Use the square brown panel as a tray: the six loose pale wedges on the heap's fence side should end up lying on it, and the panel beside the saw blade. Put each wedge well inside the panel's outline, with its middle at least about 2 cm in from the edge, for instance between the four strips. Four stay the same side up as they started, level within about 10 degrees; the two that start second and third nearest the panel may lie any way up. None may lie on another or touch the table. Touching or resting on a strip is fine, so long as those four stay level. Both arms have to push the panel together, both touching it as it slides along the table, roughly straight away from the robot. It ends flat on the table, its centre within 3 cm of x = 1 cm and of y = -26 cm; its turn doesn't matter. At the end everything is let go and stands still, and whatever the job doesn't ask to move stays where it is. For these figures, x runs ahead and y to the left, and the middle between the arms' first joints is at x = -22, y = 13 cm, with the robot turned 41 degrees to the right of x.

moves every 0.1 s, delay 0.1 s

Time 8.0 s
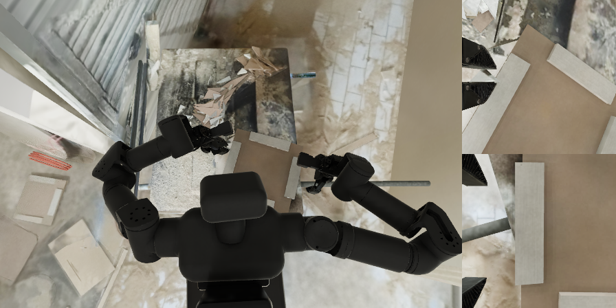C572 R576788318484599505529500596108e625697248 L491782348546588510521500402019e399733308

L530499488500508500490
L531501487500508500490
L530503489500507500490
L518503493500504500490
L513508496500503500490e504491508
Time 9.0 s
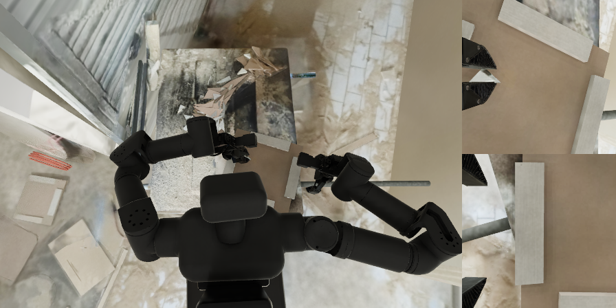C572 R576788318484599505529500596108e625697248 L512787339547588502503500400019e411730317

L500511501e497493503
L499510501e496490504
L497507504
L498507502
L499507501
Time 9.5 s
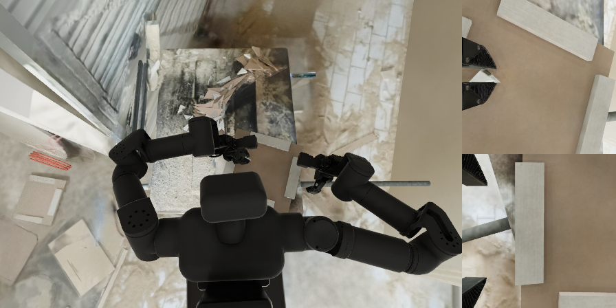C572 R576788318484599505529500596108e625697248 L512791339547588502503500400019e410728318

L499506501
L499505501499500500515e498492504
L499503501499500500515e498490505
L497502503500500501512
L498502502501500501506
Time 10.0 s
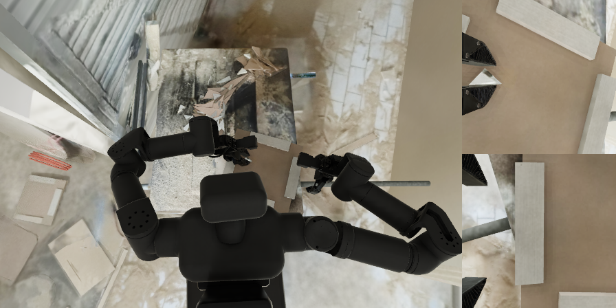C572 R576788318484599505529500596108e625697248 L513793339548588501503499400027e410727318

L499501501
hold
hold
hold
L499489500
L499477500
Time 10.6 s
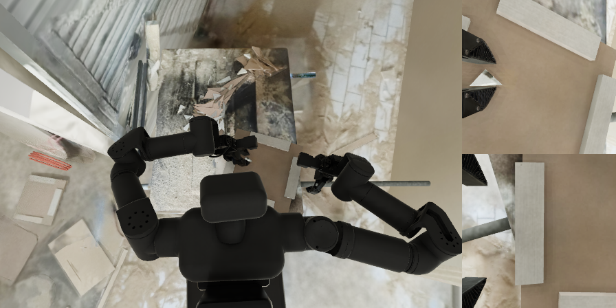C572 R576788318484599505529500596108e625697248 L512793339547588501503500400033e409725319

L499473503500508500500
L495477505501515501500
L483487510502517502500
L479493510502518502500
L475499510502517503500
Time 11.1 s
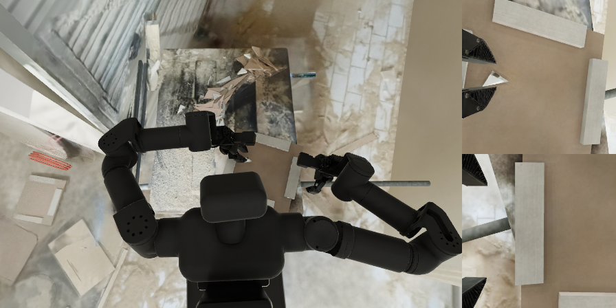C572 R576788318484599505529500596108e625697248 L508783340545589491482499402033e406713322

L476500510501517503500
L476501510501517503506
L476501511502517503505
L477501510502517502506
L477501510501517502500
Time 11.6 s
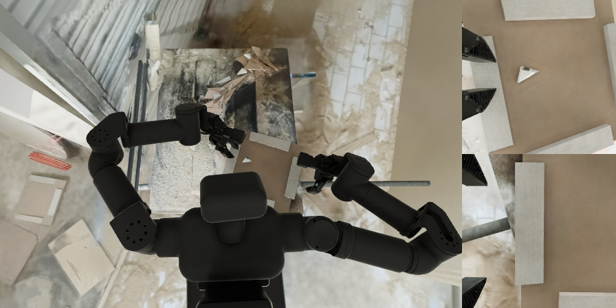C572 R576788318484599505529500596108e625697248 L497783344536591480451500413037e401703322

L476501510501516502500
L477500511502516502500
L477500510502517502500
L478500510502517502500e500504500
L480501509501516501500e501506500
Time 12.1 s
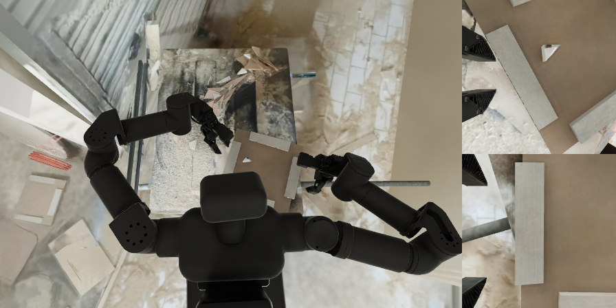C572 R576788318484599505529500596108e625697248 L485784348525593472426500433039e399700321

L485501507501513500500
L487500507501510501500
L493500503500506500500
L495499504501505500500
L494500503501506500500
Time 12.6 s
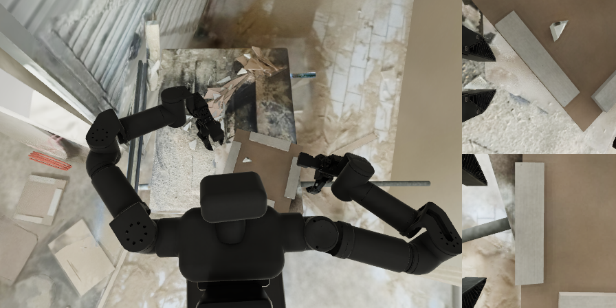C572 R576788318484599505529500596108e625697248 L478784351519593469415500448039e400702321

L494500503501506500500
L494500503501505501500
L494500502500505501500
L495499502500505500500
L495499503501504500500
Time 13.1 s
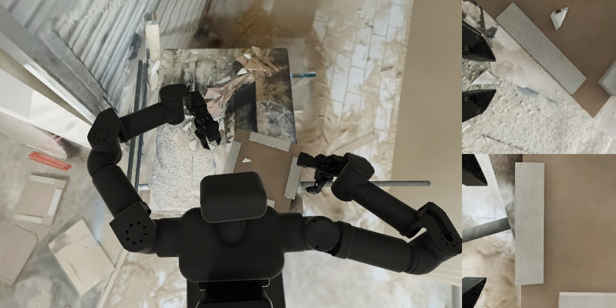C572 R576788318484599505529500596108e625697248 L475784352515594469410500456039e401702322

L497499502
L500499500
L500499500
hold
L502508500500498500500
L503516500500496500500
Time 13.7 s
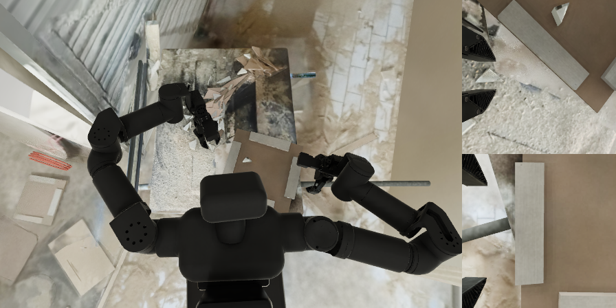C572 R576788318484599505529500596108e625697248 L474785353514594469409500458039e401702322

L502521498
L500521499
L500514499
L500508499
L501503500500501500461
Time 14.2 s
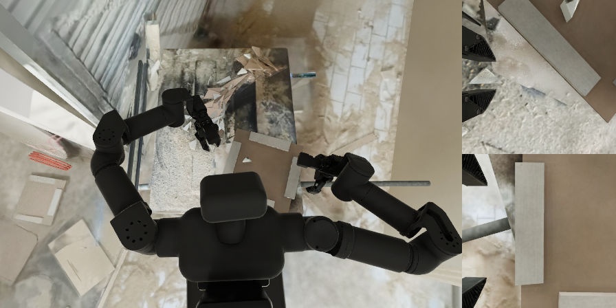C572 R576788318484599505529500596108e625697248 L474793353515594469411499455039e402705322

L501502500500501500461
L501500500500500500471
L500500500500500500482
L500500499500500500482
L500500499500500500482
L500496500
L500492500
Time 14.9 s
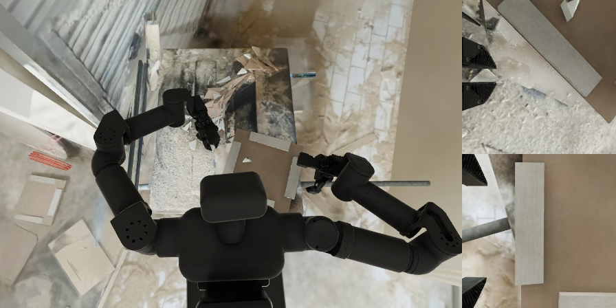C572 R576788318484599505529500596108e625697248 L475794353515594469411499455019e402705322

L500477500
L501464501
L502474502e494495497
L501491502e497503498
hold
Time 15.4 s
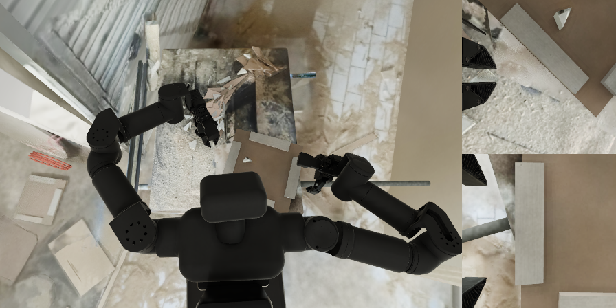C572 R576788318484599505529500596108e625697248 L474784353515594470411499455019e400702322

hold
hold
hold
L510497492500497500490
L519495484500493500490
L525495479500492499490
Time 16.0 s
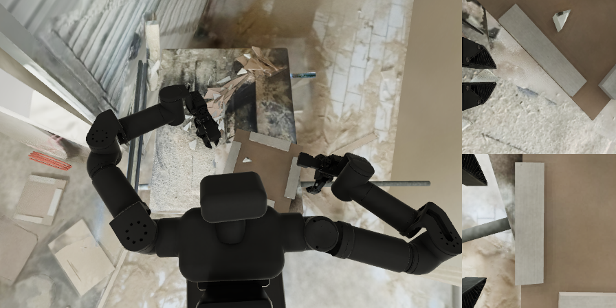C572 R576788318484599505529500596108e625697248 L475784352515594470412499453019e400703321

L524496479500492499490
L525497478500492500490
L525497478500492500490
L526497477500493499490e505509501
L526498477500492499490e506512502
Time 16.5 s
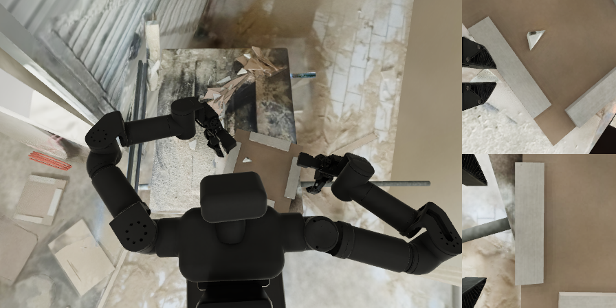C572 R576788318484599505529500596108e625697248 L489782341520594473422499438018e400703321

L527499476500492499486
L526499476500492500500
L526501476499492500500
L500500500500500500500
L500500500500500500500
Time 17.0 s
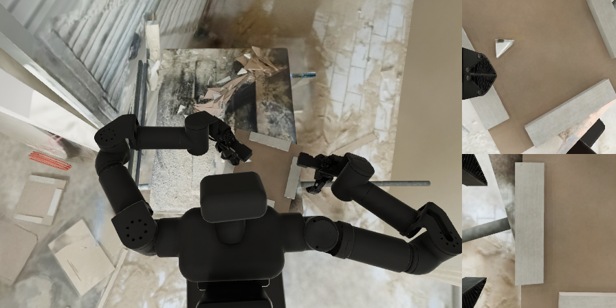C572 R576788318484599505529500596108e625697248 L500782331524594476430500428000e405707323

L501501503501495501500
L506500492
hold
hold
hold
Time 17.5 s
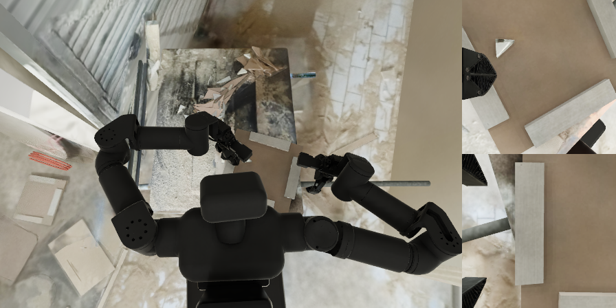C572 R576788318484599505529500596108e625697248 L500782331524594477432500427000e405707323

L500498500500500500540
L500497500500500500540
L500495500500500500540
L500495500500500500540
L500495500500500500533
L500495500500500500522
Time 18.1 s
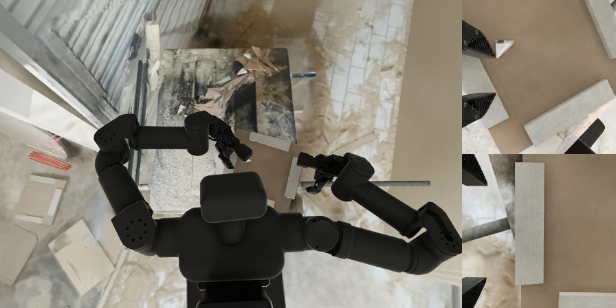C572 R576788318484599505529500596108e625697248 L500781331524594477432500426055e405706323

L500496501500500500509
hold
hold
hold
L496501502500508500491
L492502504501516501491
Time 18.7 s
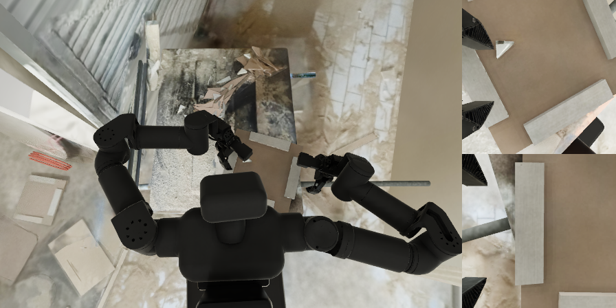C572 R576788318484599505529500596108e625697248 L500780331524594476430500428069e405705324

L489504507502517502482
L489503507502518502487
L490503506502518501481
L490503507502517501487
L490504506502517501481
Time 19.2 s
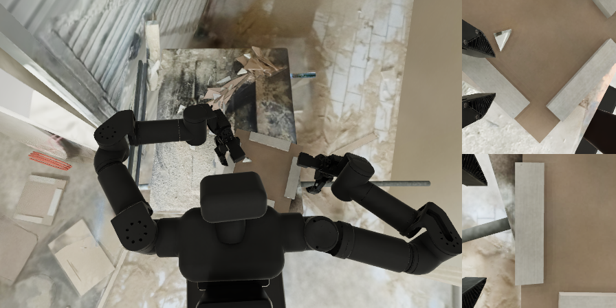C572 R576788318484599505529500596108e625697248 L495781333514595473411500455047e406703324

L490503507502518501486e505505502
L490503506502518501484e506506502
L492504506501517500490
L495502504501510500494
L495503504501509501500
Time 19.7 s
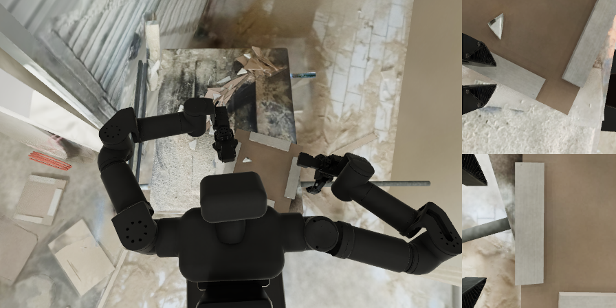C572 R576788318484599505529500596108e625697248 L491782336505596473401500484025e408704325

L494502503501512500500
L494502504501511500500
L494502504502510501500
L494502504502510500500
L494502504501510500500
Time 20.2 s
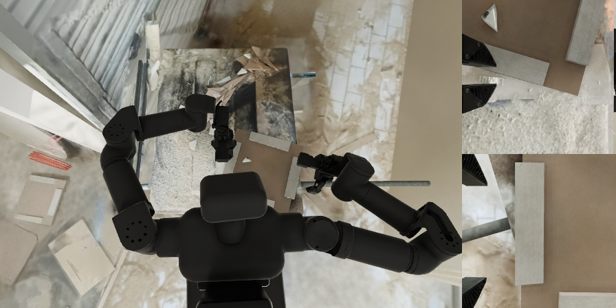C572 R576788318484599505529500596108e625697248 L488783337500597474400500503024e411704326

L495502504501508500500
L499501502501504500500
hold
hold
hold
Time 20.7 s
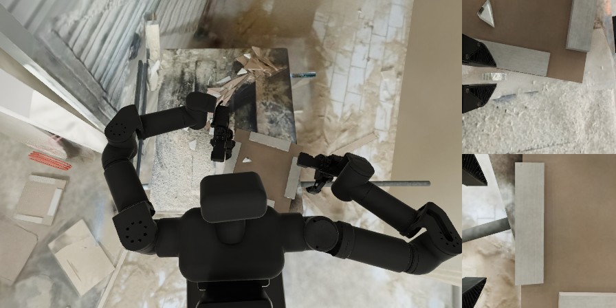C572 R576788318484599505529500596108e625697248 L486783338498597476401501512024e412704327

L500510500500499501500
L499520500
L499521498
L499517498
L500511499
L500508499
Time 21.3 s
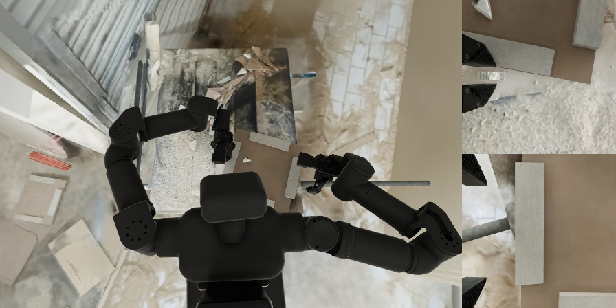C572 R576788318484599505529500596108e625697248 L486790339497597476401500511024e413707327

L500506499499499500482
L499505499499499500483
L497505499500500501488
L495506499
L495506499
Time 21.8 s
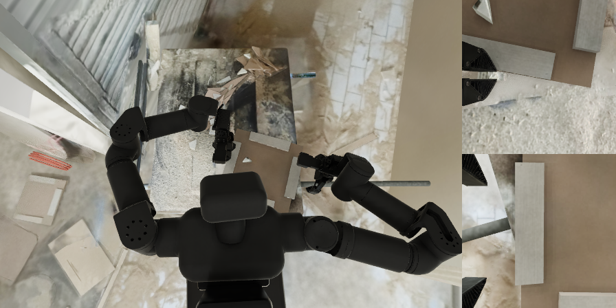C572 R576788318484599505529500596108e625697248 L487790339499597476401502511011e413707327

L495505499
L495501499
L495498499
L496485499
L499473499
L501480501
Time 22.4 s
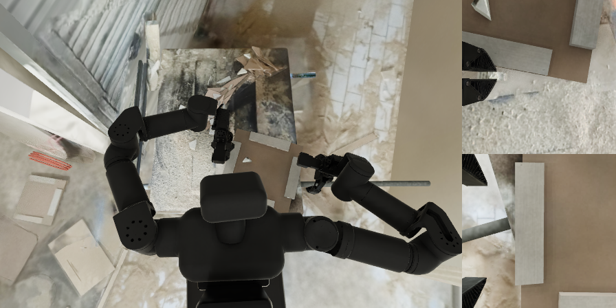C572 R576788318484599505529500596108e625697248 L486787338497597475401500511011e413706327

L500493501
hold
hold
hold
L503500496500493503490
L507499492500487506490
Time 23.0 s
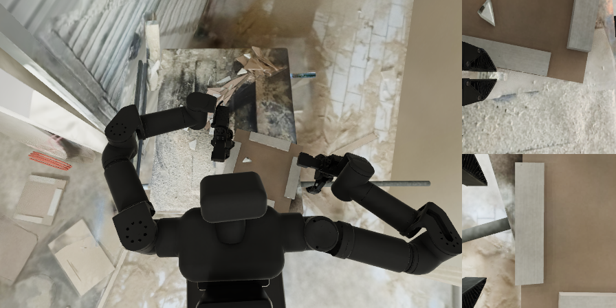C572 R576788318484599505529500596108e625697248 L486783338497597476400499509011e412704327

L509499488500486507490
L510499488500487508490
L509499488500487508490
L509499489499486507490
L509499489498486507490
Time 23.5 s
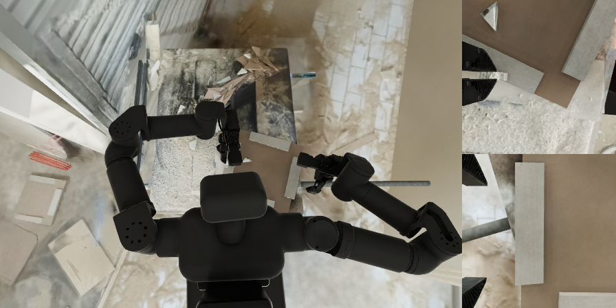C572 R576788318484599505529500596108e625697248 L490783334490596474403485482011e415703328

L509500489498486508490e517491506
L510500488498486508490e518490506
L508499490498486508490
L509499489497486507490
L510499489496486506490
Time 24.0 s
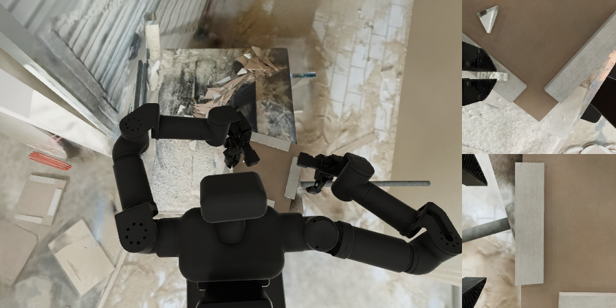C572 R576788318484599505529500596108e625697248 L495783328485593467414471458011e423701331

L510499489496486506490
L510500491496485506490
L510500490495485506490
L510500490494485506490e515500502
L510501490494485505490e514501501
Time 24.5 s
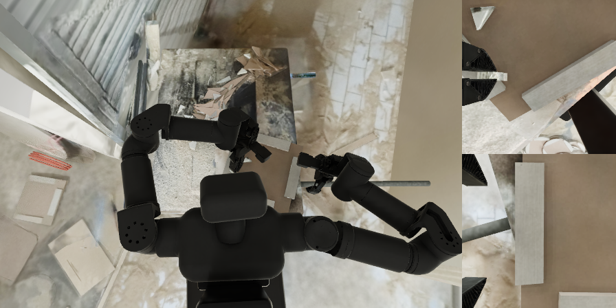C572 R576788318484599505529500596108e625697248 L499782323485588455432458440011e430703331

L509502492495485505490
L510503491494485505490
L511505490494485504490
L509508492493485503490
L507509493492485503490
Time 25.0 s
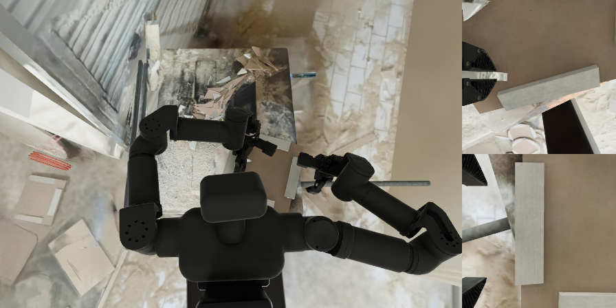C572 R576788318484599505529500596108e625697248 L503784318492581443455446429011e435707331

L505515496496490502490
L504518497499497500490
L502515497
L501509500503500499514
L502505503507500497505
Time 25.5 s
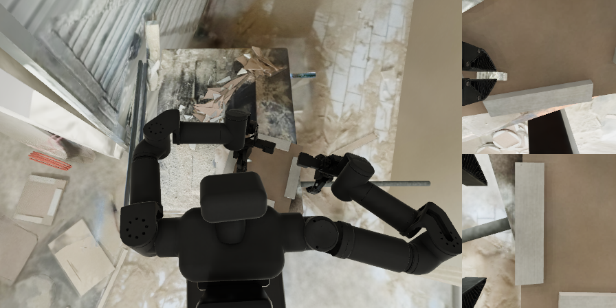C572 R576788318484599505529500596108e625697248 L505790316497579438463442428012e436713330

L503503506513500494509
L503502508516500492505
L503500508516500492512
L503499505513500493510
L504499503510500494506
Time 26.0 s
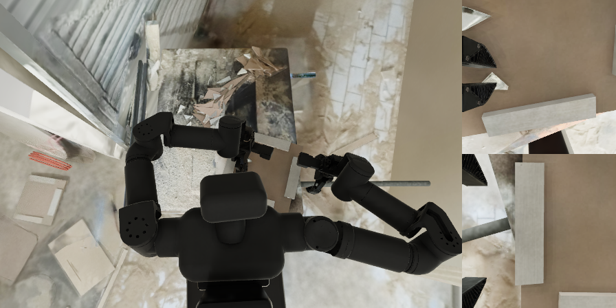C572 R576788318484599505529500596108e625697248 L507791320507591458459465416024e429713329

L503497504512500493506
L503496505516500492505
L502496501509501495500
L501498496
hold
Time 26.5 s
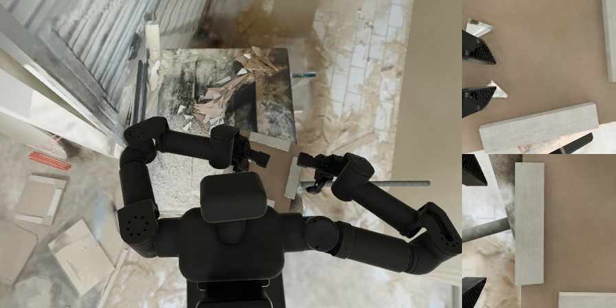C572 R576788318484599505529500596108e625697248 L508790322516596476456485412032e423715328

hold
hold
L497488503501506499500
L493477505501512498500
L483480514502515498506
L474490518502516498506
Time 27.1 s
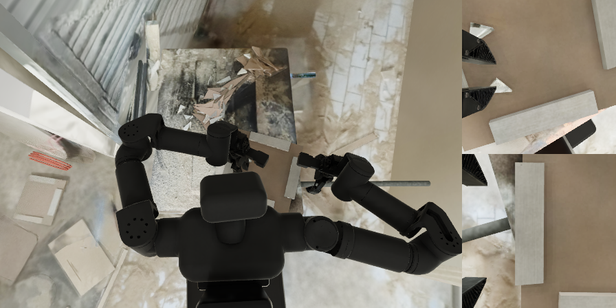C572 R576788318484599505529500596108e625697248 L506784323515595474445487418032e419710328

L468498520502515499508
L467501521501515499505
L468502520501515498506
L468502521501515498500
L468502520500515498506
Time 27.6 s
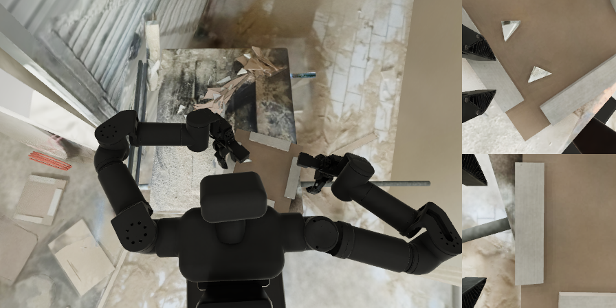C572 R576788318484599505529500596108e625697248 L492783331511595472422491438041e405702324

L469502521500515498500e484504490
L469502520500515498506e487507492
L471502519500514498500
L470502520500514498505
L470502520499515498500
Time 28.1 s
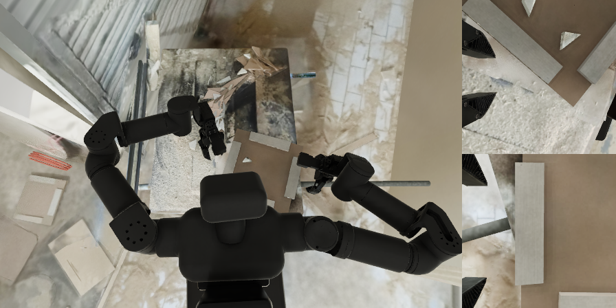C572 R576788318484599505529500596108e625697248 L476783341507595470407495463049e399703321

L469502520499515498500
L470502519499515498500
L473502518499513498500
L478502515499511499500
L482502512499509499500
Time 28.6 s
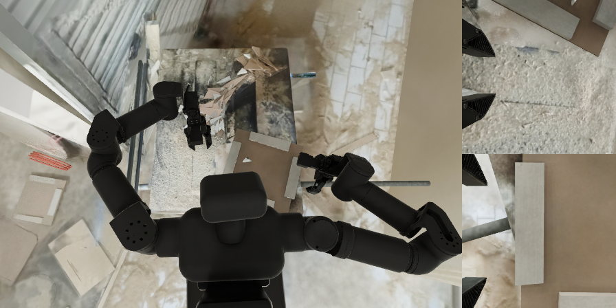C572 R576788318484599505529500596108e625697248 L461783350502594467401498490051e400704321

L491502507500505499500
L492501506500503500500
L492500506499505499500
L492501506499505499500e509494506
L493502505500503500500e507492505
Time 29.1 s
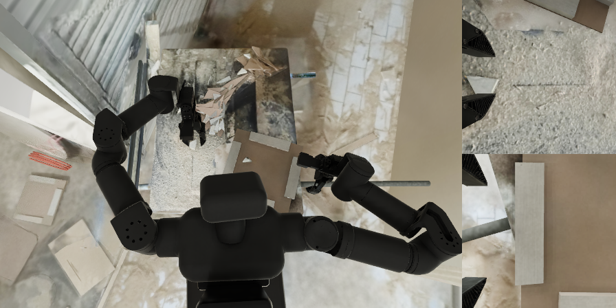C572 R576788318484599505529500596108e625697248 L456784353500594466400500501051e403704323

L492500505500503501500
L494500504500503500500
L495501504500503500500
L495501503500503500500
L496501503
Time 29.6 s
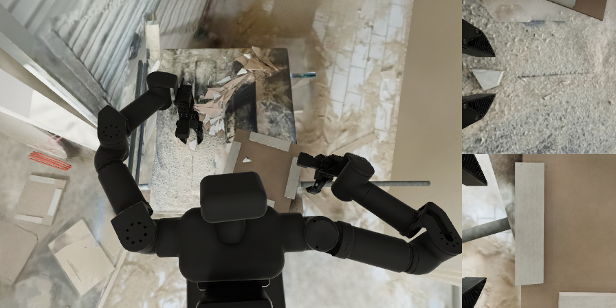C572 R576788318484599505529500596108e625697248 L453784355498594466400500506051e406703325

L498501501e504495503
Le503494502
hold
hold
hold
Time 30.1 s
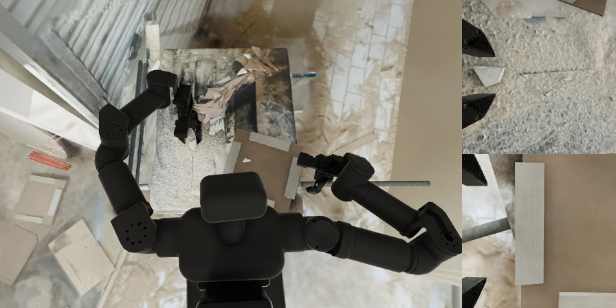C572 R576788318484599505529500596108e625697248 L452784356497594466400500507051e407702325

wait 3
L499509500500503500500
L499519500500506500500
L499523499499504500500
L500522499
L500515500
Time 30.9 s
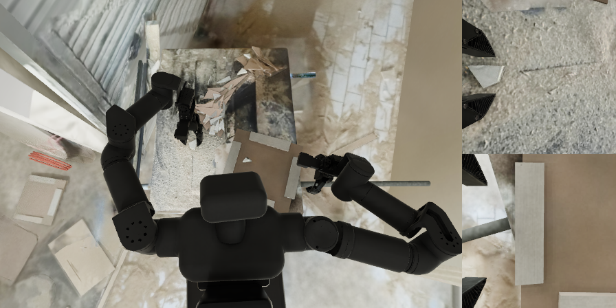C572 R576788318484599505529500596108e625697248 L452790356496594466401500513051e411705326

L501508499
L500503500500500500460
L500502500500500500460
L500501500500500500460
L500501500500500500473
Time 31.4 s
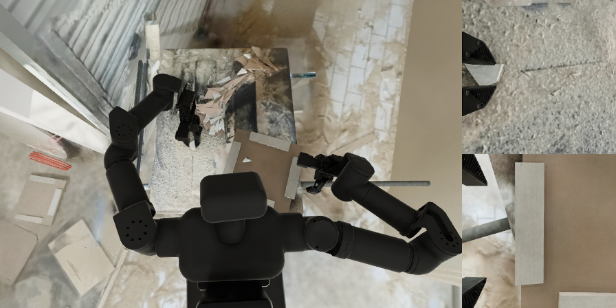C572 R576788318484599505529500596108e625697248 L452794356496594466401500513029e412708326

L499501500500500500473
L499501500500500500473
L499497500
L499493500
L500477500
L500465501
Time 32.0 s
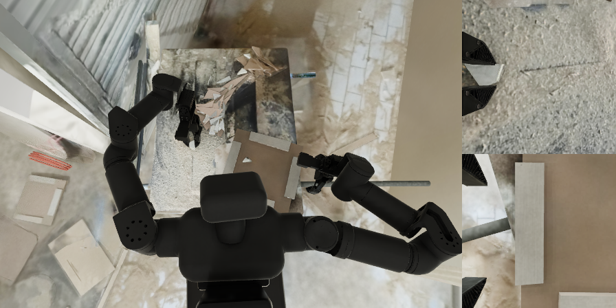C572 R576788318484599505529500596108e625697248 L452791355496594465401500513029e412707326

L499475502
L499492501
hold
hold
hold
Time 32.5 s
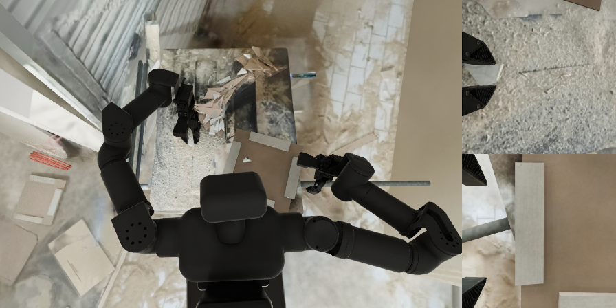C572 R576788318484599505529500596108e625697248 L452784356496594466401500513029e409702326

L511499494500498500490
L523498488500496500490
L531497484500497500490
L532498483500497500490
L530498484500496500490
L530498484500496500490
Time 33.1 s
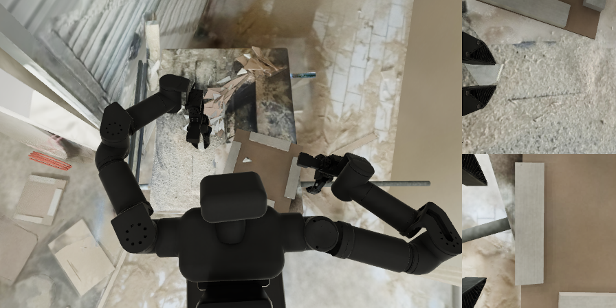C572 R576788318484599505529500596108e625697248 L464784350498594465400500505029e408700326

L532497483500496499490
L531497484500497499490
L531497484500497500490
L533497484500496500490
L532497484500496499490e507506502
